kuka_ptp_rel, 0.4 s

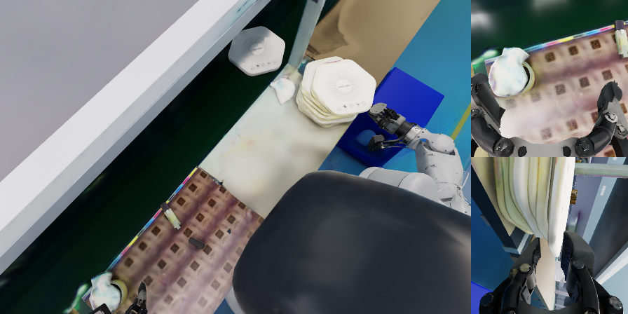R joints -134 -68 151 -67 -132 19 -62, 86 -672 79, 96 -14 -22, 22 -2 98, 26. L joints 110 -81 -121 -133 52 -29 -61, 350 339 156, 77 -23 -59, -27 -96 2, 120. Camera 198 19 967, 19 -24 -95, -78 -63 0

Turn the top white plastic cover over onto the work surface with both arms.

R: PTP_REL {A1 4.39, A2 0.82, A3 -0.35, A4 5.57, A5 2.30, A6 4.17, A7 -4.29}
R: GRIP(24.9)
